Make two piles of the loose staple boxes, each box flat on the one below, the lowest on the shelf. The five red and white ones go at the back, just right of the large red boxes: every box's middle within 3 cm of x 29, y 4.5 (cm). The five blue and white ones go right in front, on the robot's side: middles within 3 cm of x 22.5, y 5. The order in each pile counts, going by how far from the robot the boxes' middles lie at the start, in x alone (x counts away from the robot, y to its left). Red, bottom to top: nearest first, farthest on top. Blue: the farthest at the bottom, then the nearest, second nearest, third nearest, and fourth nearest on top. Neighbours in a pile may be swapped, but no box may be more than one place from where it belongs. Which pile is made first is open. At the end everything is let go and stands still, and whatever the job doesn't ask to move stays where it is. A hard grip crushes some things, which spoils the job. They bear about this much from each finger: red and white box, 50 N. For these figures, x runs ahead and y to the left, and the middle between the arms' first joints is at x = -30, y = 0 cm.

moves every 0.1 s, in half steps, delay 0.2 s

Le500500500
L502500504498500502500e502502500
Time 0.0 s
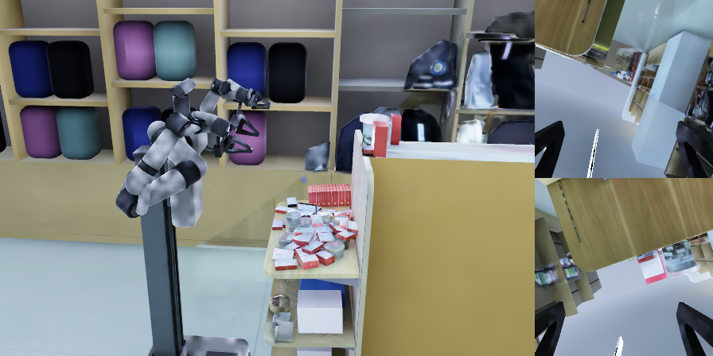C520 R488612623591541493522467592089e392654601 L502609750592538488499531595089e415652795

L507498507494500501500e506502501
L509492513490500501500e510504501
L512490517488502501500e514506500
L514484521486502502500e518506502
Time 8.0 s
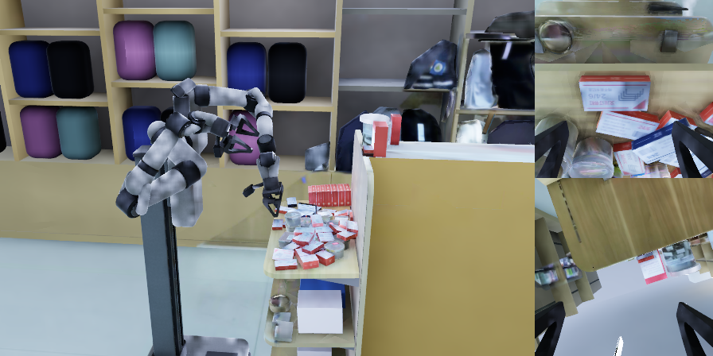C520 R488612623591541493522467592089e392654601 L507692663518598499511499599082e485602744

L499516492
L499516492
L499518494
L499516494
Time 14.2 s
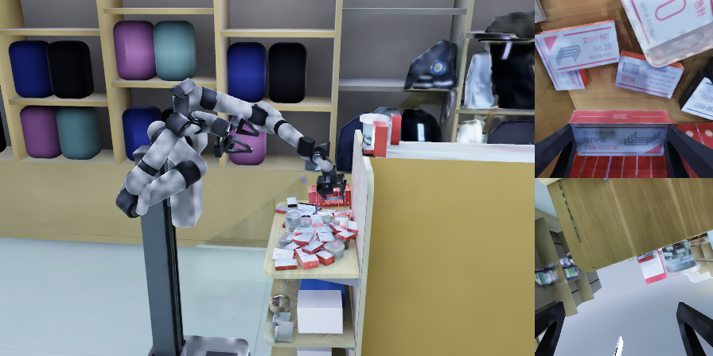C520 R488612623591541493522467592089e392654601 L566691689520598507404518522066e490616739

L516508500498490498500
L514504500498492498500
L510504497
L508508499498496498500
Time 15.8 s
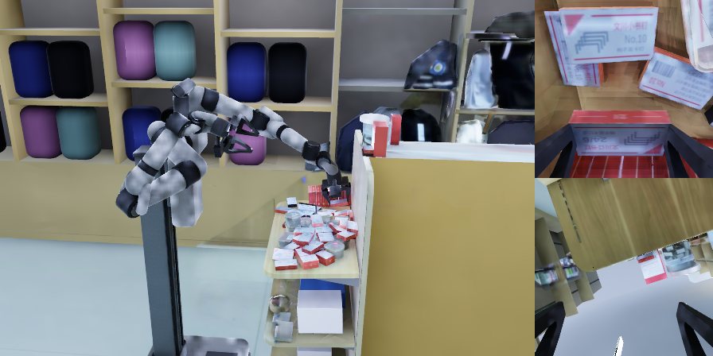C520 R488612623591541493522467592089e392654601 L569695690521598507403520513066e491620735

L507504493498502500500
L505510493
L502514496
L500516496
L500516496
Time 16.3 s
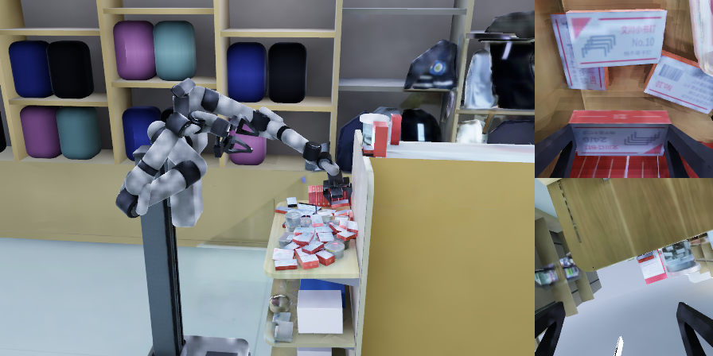C520 R488612623591541493522467592089e392654601 L571696690521598507403520513066e491621734

L500516496
L500510498
L500504498
hold
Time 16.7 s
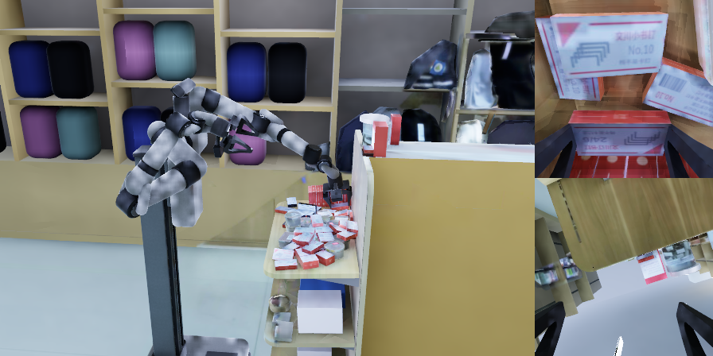C520 R488612623591541493522467592089e392654601 L570699690521598507403520513066e491622734

hold
hold
hold
hold
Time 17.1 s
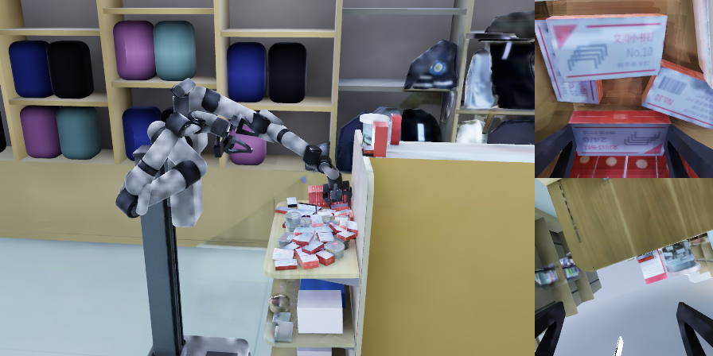C520 R488612623591541493522467592089e392654601 L571699690521598507403520513066e491622733

L500500500500500500514
L500500500500500500510
L500500500500500500506
hold
hold
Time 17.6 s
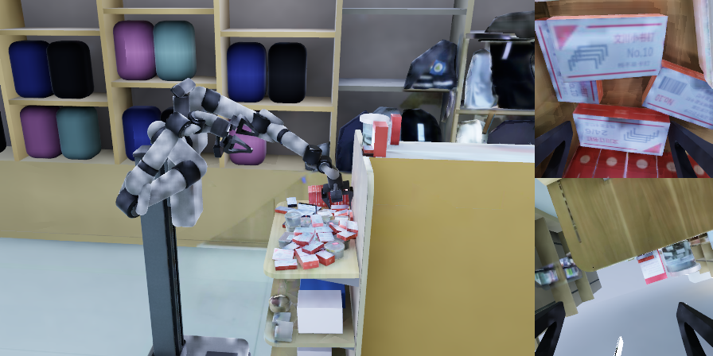C520 R488612623591541493522467592089e392654601 L571699690521598507403520513076e491622734

hold
L498474500
L498448500
L482436502498508502500
L469442511499512506500
L452458523501516512500
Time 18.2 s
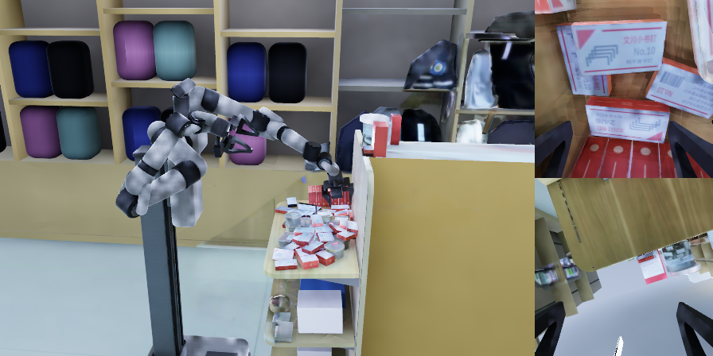C520 R488612623591541493522467592089e392654601 L570691687523597504404522516076e490618736

L444464524501518512500
L438466523499522512500
L438470523499522512500
L437484527502524514500
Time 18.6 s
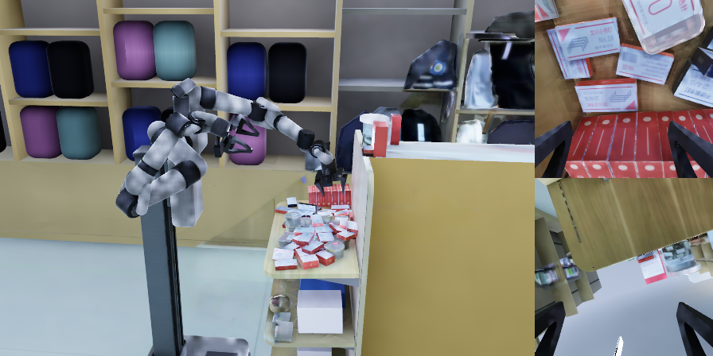C520 R488612623591541493522467592089e392654601 L560683689518598501406516530076e488611746

L430496526502526514500
L434514523502522514500
L442526522501518512500
L462538516501510508500
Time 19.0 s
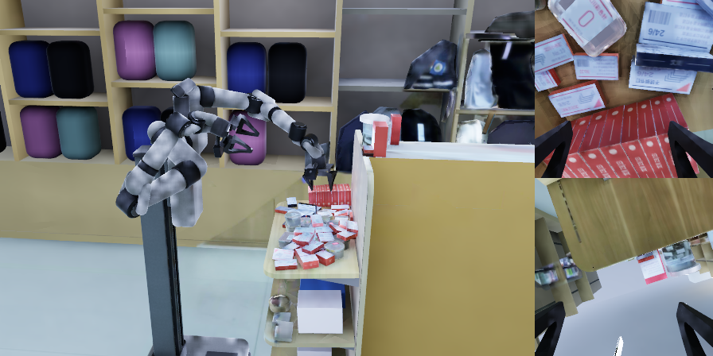C520 R488612623591541493522467592089e392654601 L549681692511599498412511546076e485606755

L477544509501504506500
L488538503
L490534503
L496528502
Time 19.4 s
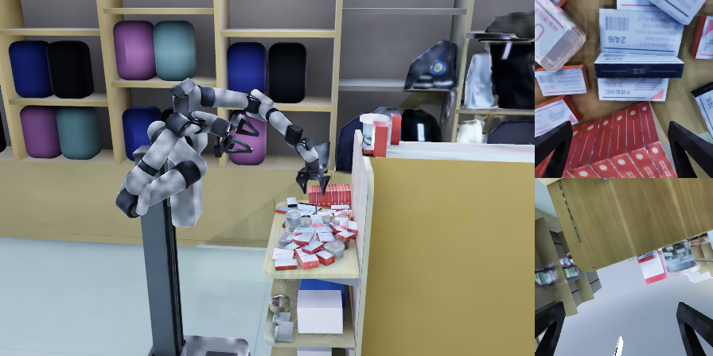C520 R488612623591541493522467592089e392654601 L544688694507600499414507550076e484607758

L496526502
L494524501
L496522502
L496520502
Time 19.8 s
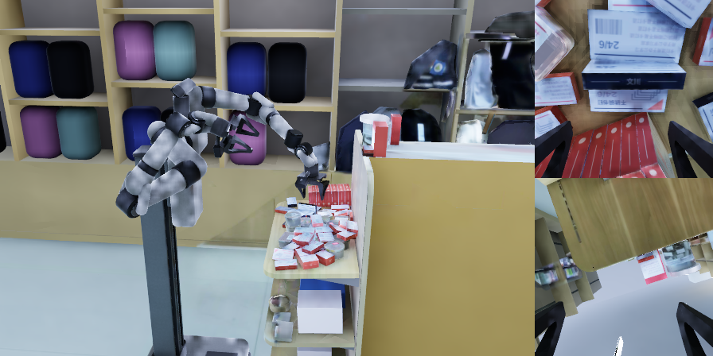C520 R488612623591541493522467592089e392654601 L544692694507600498414507550076e484609758

L496522502
L496520502
L496514500
L496508500
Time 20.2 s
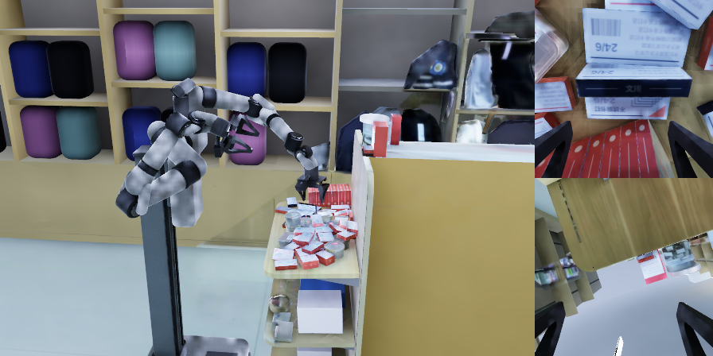C520 R488612623591541493522467592089e392654601 L544694694507600498414507550076e485611758

L496504502
L496504502
L496504502
L498504502
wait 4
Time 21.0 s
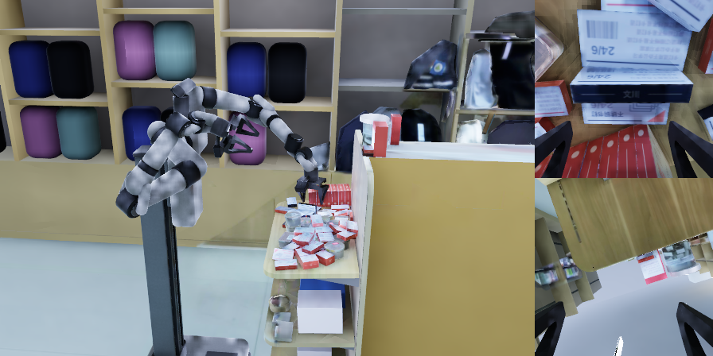C520 R488612623591541493522467592089e392654601 L544695695506600499414506550076e485612758

hold
L498506500500502500506
L498512502500502500506
L496516502500500500505
L498514502
L500514502
L504514502
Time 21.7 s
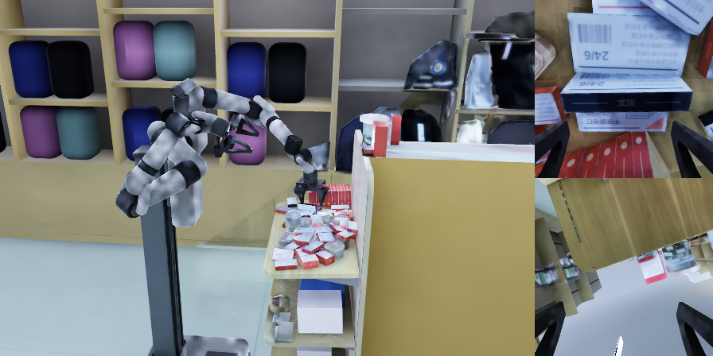C520 R488612623591541493522467592089e392654601 L543698695506600498415506551081e485613758

L502516500
L502516498
L500514498
L502508500
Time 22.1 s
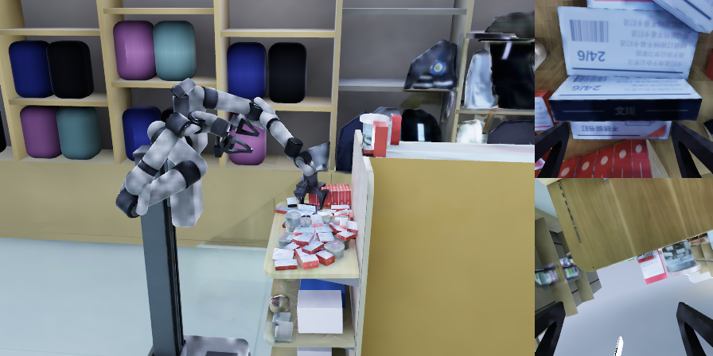C520 R488612623591541493522467592089e392654601 L543701695507600499414506551081e485614758

hold
hold
hold
hold
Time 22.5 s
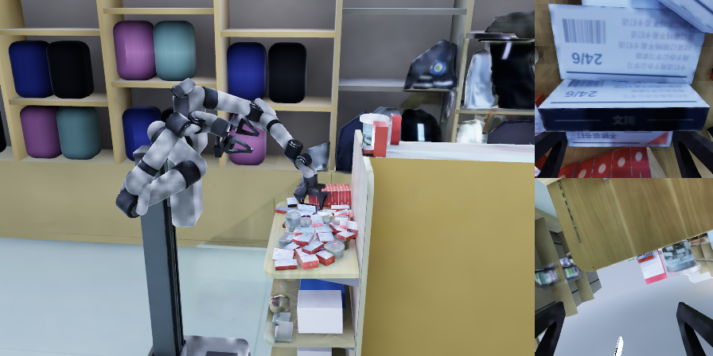C520 R488612623591541493522467592089e392654601 L543702695507600499414506551081e485615757

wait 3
L500500498500500500495
L500500498500500500495
L500500500500500500492
L500500502500500500492
L500500502500500500492
L500500502500500500492
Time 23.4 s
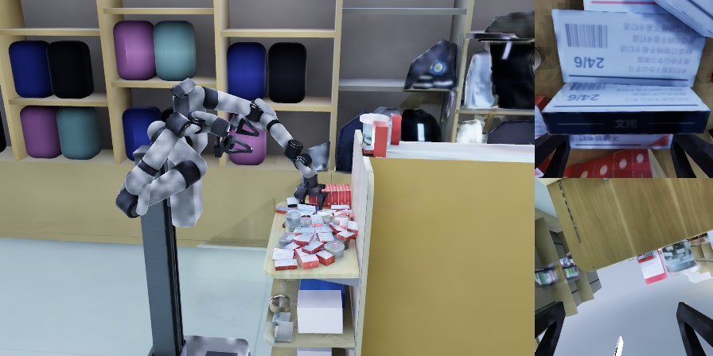C520 R488612623591541493522467592089e392654601 L543702695507600499414506551073e486615757

L500500500500500500495
L500500500500500500495
L500466500500500500506
L500434502
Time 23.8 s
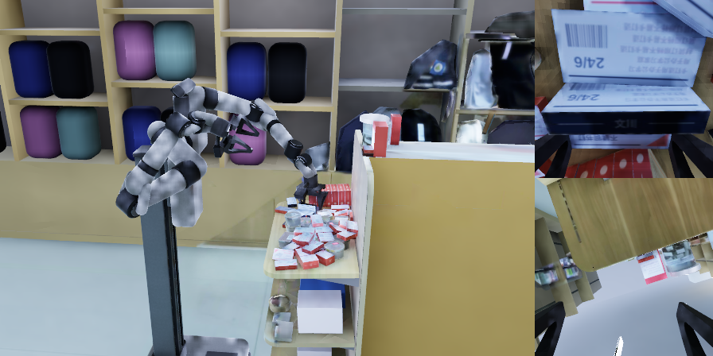C520 R488612623591541493522467592089e392654601 L543702695507600499414506551072e485614757

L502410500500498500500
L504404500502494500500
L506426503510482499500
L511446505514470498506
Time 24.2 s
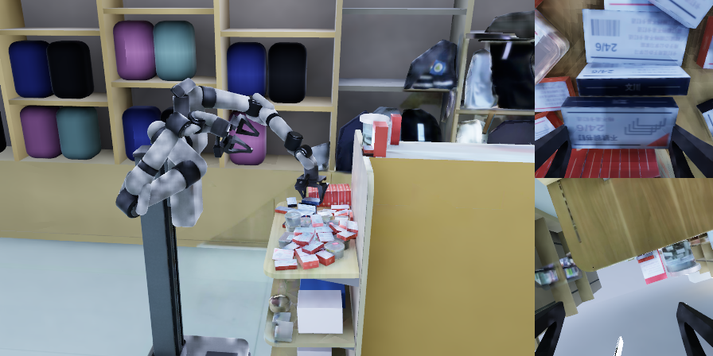C520 R488612623591541493522467592089e392654601 L544689695508600499414508550070e484609757

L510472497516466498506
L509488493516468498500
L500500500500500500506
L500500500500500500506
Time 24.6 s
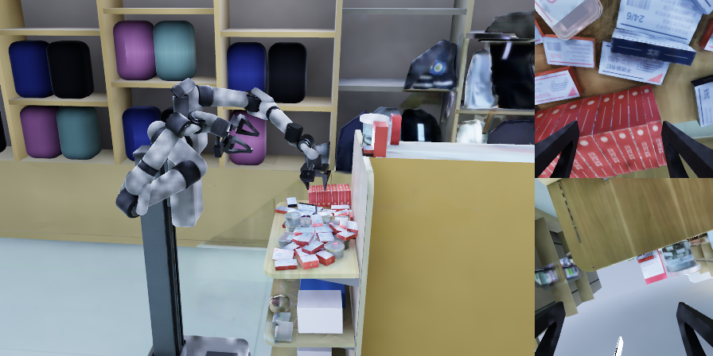C520 R488612623591541493522467592089e392654601 L548681696510599510405507530064e485604753

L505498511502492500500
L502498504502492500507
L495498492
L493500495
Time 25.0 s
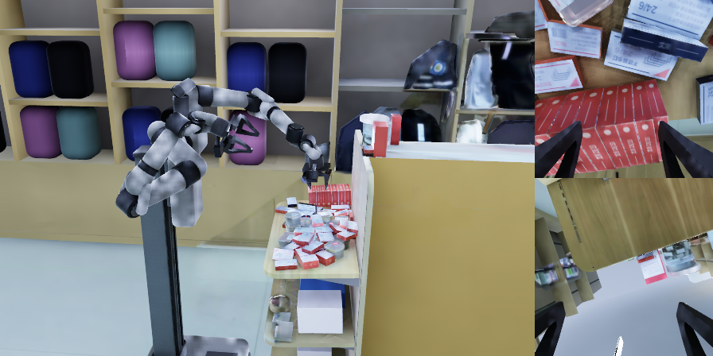C520 R488612623591541493522467592089e392654601 L549681697511599511405507529060e485604751

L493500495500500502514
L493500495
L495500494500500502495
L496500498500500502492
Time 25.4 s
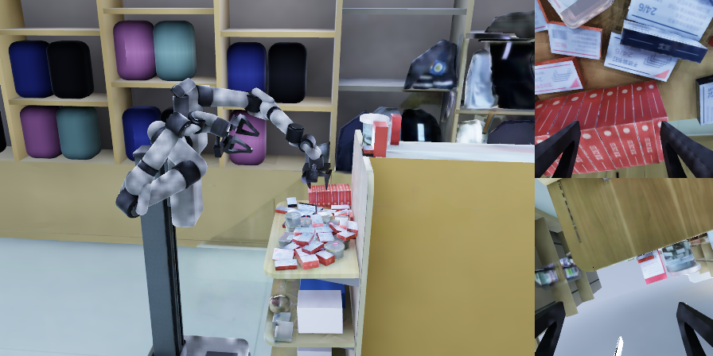C520 R488612623591541493522467592089e392654601 L549681697511599511405507529071e485604751

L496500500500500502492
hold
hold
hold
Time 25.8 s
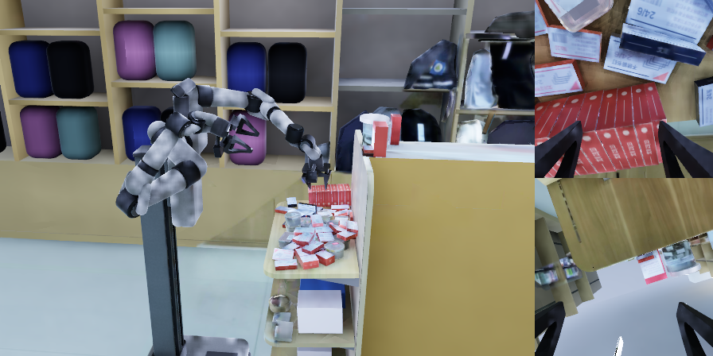C520 R488612623591541493522467592089e392654601 L549681696511599511405507530059e485604751

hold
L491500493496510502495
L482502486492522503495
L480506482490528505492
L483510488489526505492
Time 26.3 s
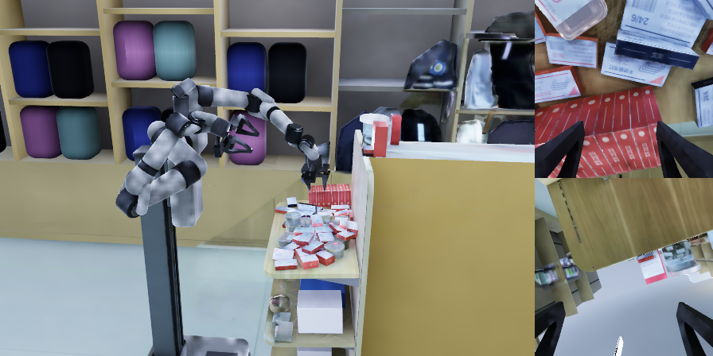C520 R488612623591541493522467592089e392654601 L546682694509599508407506537054e485604752

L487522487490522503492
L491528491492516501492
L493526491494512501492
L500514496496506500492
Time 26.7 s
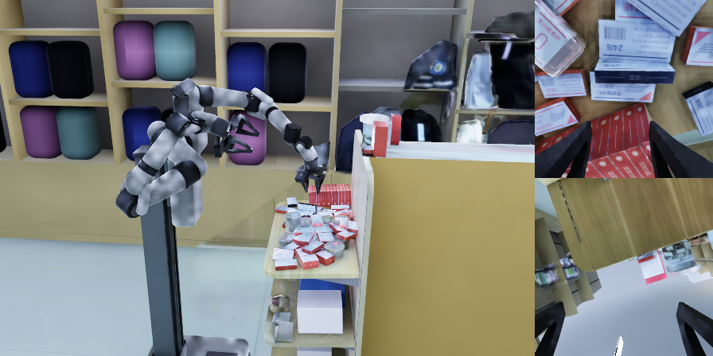C520 R488612623591541493522467592089e392654601 L542685691506600501414505551042e484605755

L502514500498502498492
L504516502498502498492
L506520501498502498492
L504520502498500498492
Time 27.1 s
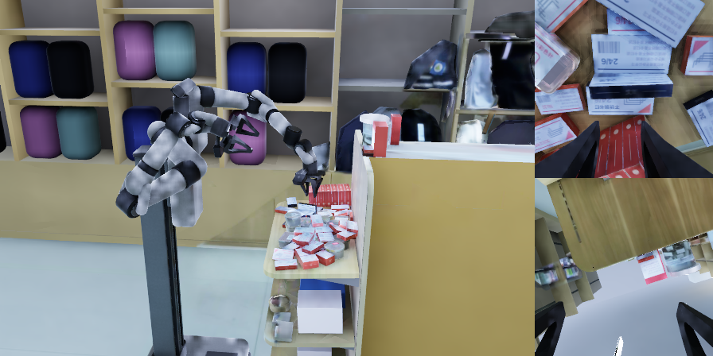C520 R488612623591541493522467592089e392654601 L541687690505600499416505553029e484607756

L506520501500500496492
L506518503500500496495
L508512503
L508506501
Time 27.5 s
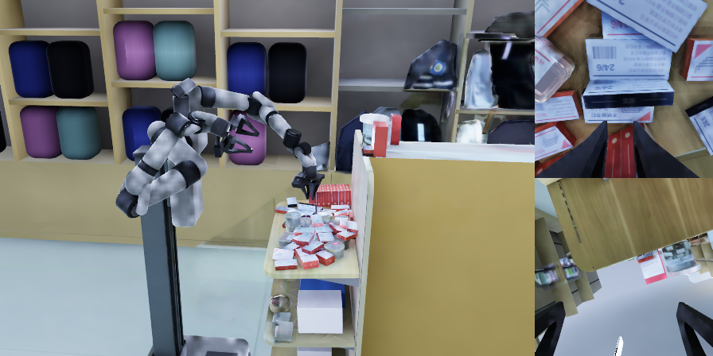C520 R488612623591541493522467592089e392654601 L541690691505600499416505554019e485608756

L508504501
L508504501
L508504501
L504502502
